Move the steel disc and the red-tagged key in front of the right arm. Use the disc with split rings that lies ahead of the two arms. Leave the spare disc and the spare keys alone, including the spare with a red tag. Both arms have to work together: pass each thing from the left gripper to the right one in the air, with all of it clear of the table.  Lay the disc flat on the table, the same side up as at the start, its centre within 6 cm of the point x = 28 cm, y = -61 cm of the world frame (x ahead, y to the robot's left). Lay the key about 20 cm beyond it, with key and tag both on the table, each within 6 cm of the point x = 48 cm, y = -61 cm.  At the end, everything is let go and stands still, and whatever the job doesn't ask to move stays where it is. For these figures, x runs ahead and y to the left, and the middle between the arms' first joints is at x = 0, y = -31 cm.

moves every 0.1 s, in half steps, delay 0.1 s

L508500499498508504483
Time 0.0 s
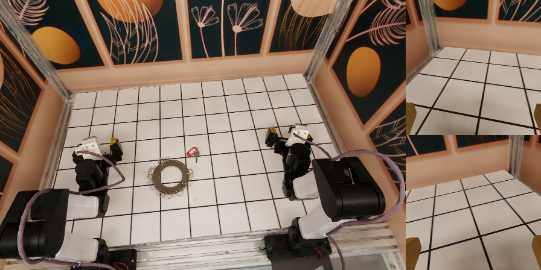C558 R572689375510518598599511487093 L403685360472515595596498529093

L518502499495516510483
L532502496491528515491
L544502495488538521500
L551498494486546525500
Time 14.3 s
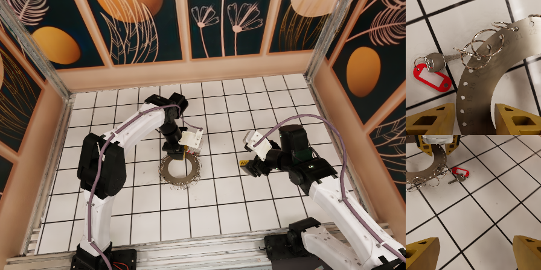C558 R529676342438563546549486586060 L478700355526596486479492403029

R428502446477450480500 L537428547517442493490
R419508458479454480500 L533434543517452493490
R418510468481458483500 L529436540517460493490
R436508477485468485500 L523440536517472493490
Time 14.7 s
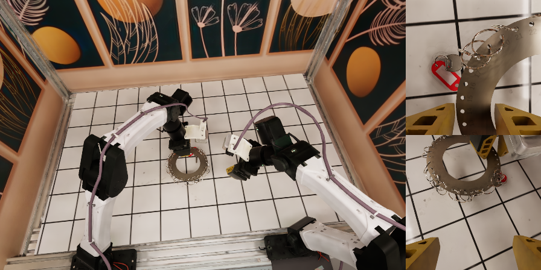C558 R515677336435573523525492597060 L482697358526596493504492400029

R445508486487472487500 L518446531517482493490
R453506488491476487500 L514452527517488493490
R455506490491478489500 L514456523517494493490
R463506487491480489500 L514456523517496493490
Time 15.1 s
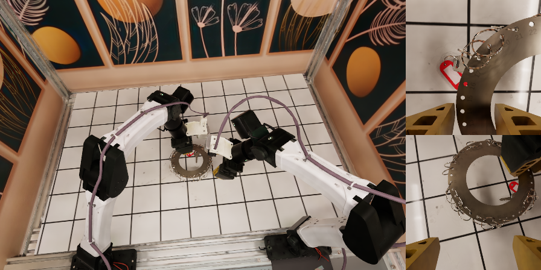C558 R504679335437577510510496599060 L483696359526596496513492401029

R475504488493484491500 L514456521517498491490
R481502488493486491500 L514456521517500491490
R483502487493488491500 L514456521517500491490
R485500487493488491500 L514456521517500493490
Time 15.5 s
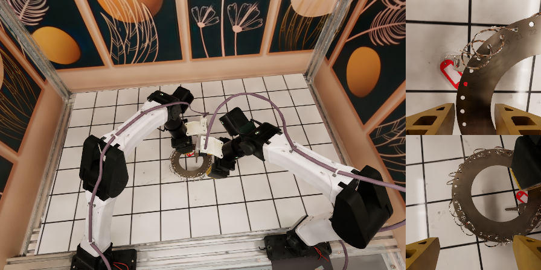C558 R499680336439579504503498600060 L483696359526596496514492401029

R485502487492490493500 L514456521517500493490
R487502487492490493500 L514456521517500491490
R487502487492490493500 L514456521517500491490
R491500485492490493500 L516456521517500491490
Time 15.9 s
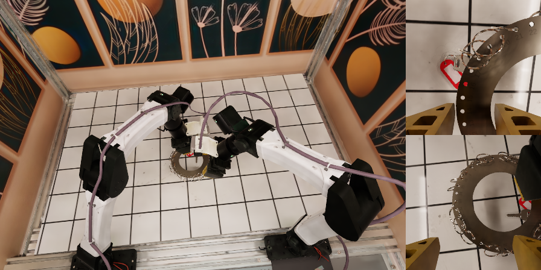C558 R496680336440580501500499600060 L483696360526596496514492401029

R497498486494492494500 L514456521517500491490
R501498484494494496500 L515456519515500491490
R503500484494494496500 L515456519515500491490
R503500484494496496500 L515456519517500491490
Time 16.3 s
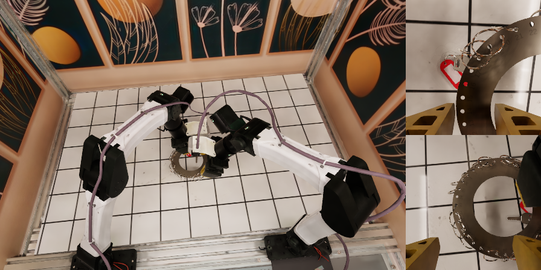C558 R495680336441580500498499600060 L483696360526596496514492401029

R503500484494496496500 L516456521517500491490
R503500484494496496500 L514456521517500491490
R503500486494496496500 L515456519515500491490
R505500486494496496500 L515456519515500491490
R503498488494496496500 L515456519517500491490
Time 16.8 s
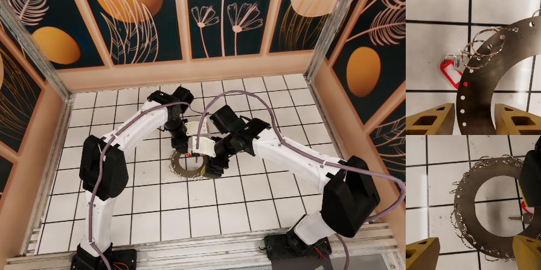C558 R495681336441581499498499600060 L483696360526596496514492401029

R503498490496496498500 L514456521517500491490
R501498490 L514456521517500491490
R501498490 L515456519515500491490
R501498490 L515456519515500491490
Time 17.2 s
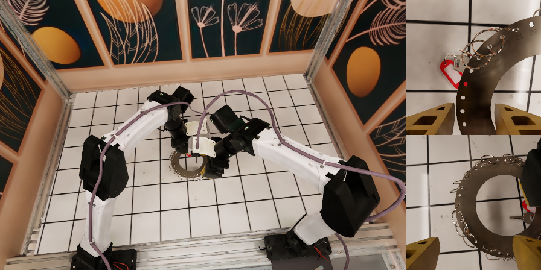C558 R495681335441581499497500600060 L483696360526596496514492401029

R501498490 L515456519517500491490
R503498490 L514456521517500491490
R501498490 L514456521517500491490
R501498492 L515456519515500493490
R500498494 L515456519515500491490
R500498494 L514456521517500491490
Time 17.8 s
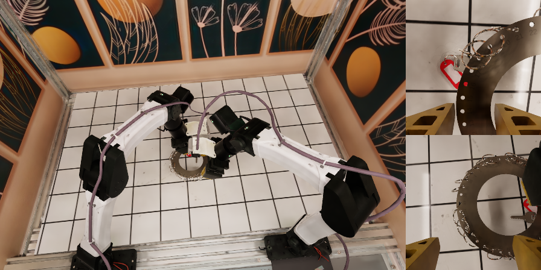C558 R495681335442581498497500600060 L483696360526596496514492401029

R500498494 L516456521517500491490
R500498494 L516456521517500491490
R500498494 L514456521517500491490
R500498494 L514456521517500491490
R498498496 L515456519517500491490
R498500496 L515456519515500493490
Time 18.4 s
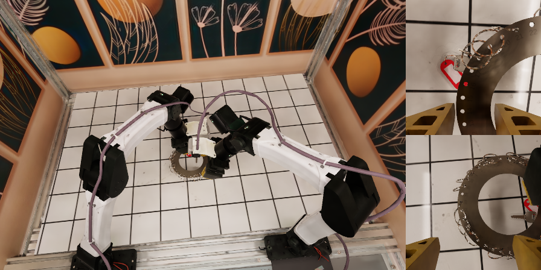C558 R495681335442582498496500600060 L483696360526596496514492401029

R498500496 L515456519515500493490
R498500496 L515456519517500491490
R498500496 L514458521517500491490
R498498496 L515458519517500491490
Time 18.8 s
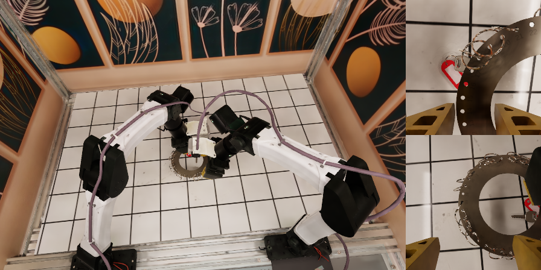C558 R495681335442582497496500600060 L483695360526596497514493401029

R492510495 L513458519515500493490
R486522495 L513458517515500493490
R476540494 L515458519515500493490
R470552498 L515458519515500491490
R476550500 L514458521517500491490
R480546504500506502500 L514458521517500491490
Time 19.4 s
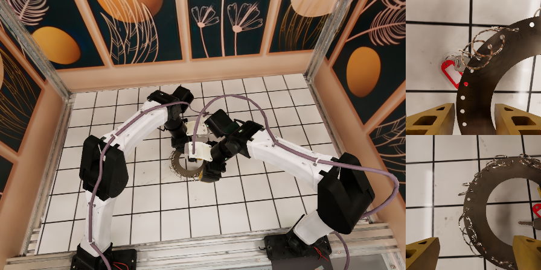C558 R492685333443582495493502600060 L483695360526596497514493401029

R481536509502508502500 L515458519515500491490
R481536507502508502500 L515458519515500493490
R485536507500508500500 L513458519515500493490
R491532507500508500500 L515458519515500491490
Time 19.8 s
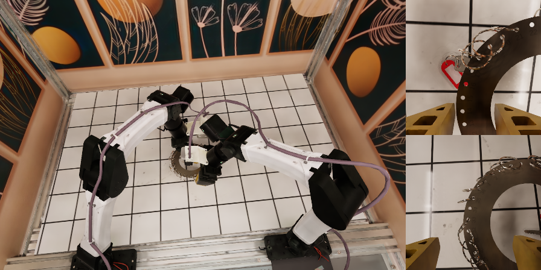C558 R489689332442582494492502600060 L483695360526596497514493401029

R493530510502508500500 L514458521517500491490
R493530508502508500500 L515458519517500491490
R494532506502508498500 L515458519515500491490
R496532506500508498500 L513458519515500493490
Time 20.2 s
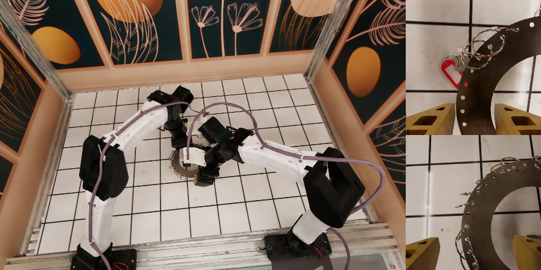C558 R488691332442581494492502600060 L483695360526596497514493401029

R498528506500508498500 L513458517515500493490
R502522506500508498500 L515458519515500491490
R504518506500508498500 L515458519517500491490
R504518506500508498500 L515458519517500491490
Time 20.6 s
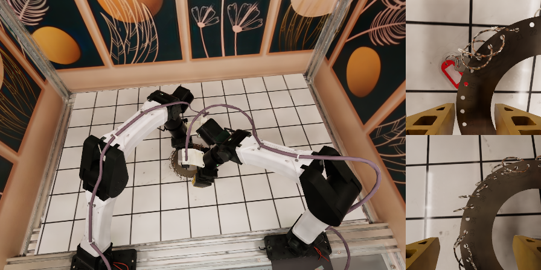C558 R487693332442581494492502600060 L483695360526596497514493401029

R504518506500508498500 L515458519515500493490
R504518506500508498500 L513458517515500493490
R504518506500508498500 L515458519515500493490
R504518506500508498500 L514458521517500491490
R504516504500508498500 L514458521517500491490
R502508504 L515458519515500491490
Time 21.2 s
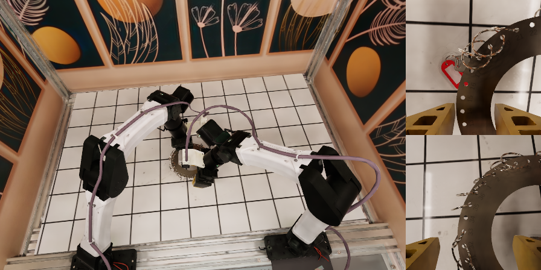C558 R487694333443582495494502600060 L483695360526596497514493401028

L515458519515500493490
L515458519515500493490
L515458519515500491490
L514458521517500491490
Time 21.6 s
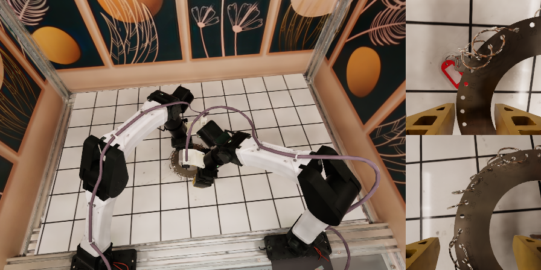C558 R487695333443582496496502600060 L483695360526596497514493401028

L514458521517500491490
L515458519515500491490
L515458519515500493490
L513458517515500493490
L515458519515500491490
L514458521517500491490
L515458519517500491490
L515458519515500491490
L513458519515500493490
L513458519515500493490
L515458519515500491490
R500500498500498500460 L515458519517500491490
R500500498500498500460 L515458519517500491490
R500500500502498500460 L515458519515500491490
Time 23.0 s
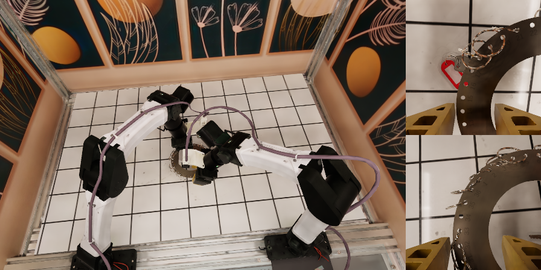C558 R486695333442582496495501600036 L483695360527596497514493401028

R510504501496504498470 L506460521515498493490
R512504503496506498471 L506458521515498493490
R512504503494506498471 L506460521515498493490
R512504503494506498490 L508458521515498493527
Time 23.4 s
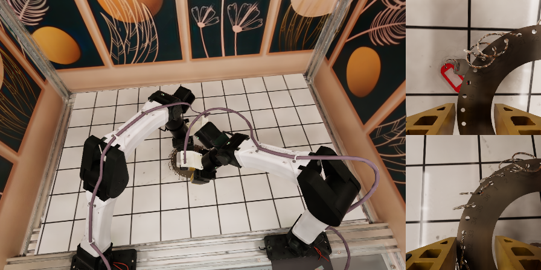C558 R485695332442581496492499600030 L484695360527596497513493401028

R512504501494506498490 L508458521515498493527
R514504501494506496490 L506458521515496493523
R510500503496504498490 L506458521515498493500
R510498505 L506458521515498493500
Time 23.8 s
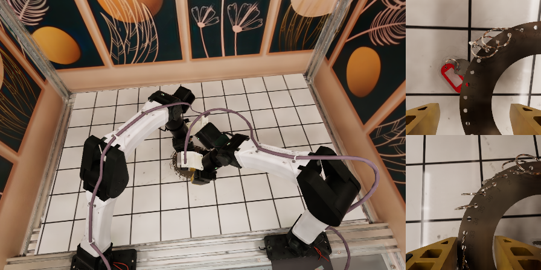C558 R486695332442581496494500600029 L484695360527596497513493401053

R508498505 L506458521515498493500
R508498505 L498436520515498493500
R508498505 L490412519515498493500
R508498505 L483394517515498493500
R508498505 L475390510512500495500
R532498506498512498490 L465410505508500497500
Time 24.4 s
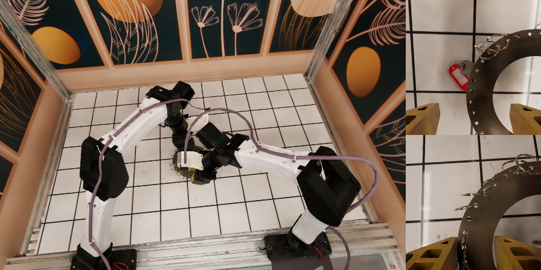C558 R486696332442581496494500600029 L484689361528596500514496401053

R553500510498520496490 L462424501508500497500
R577498510500528496490 L464444499506502496500
R585486515506532498490 L468450500508502495500
R575478516508532501490 L474454502510502495500
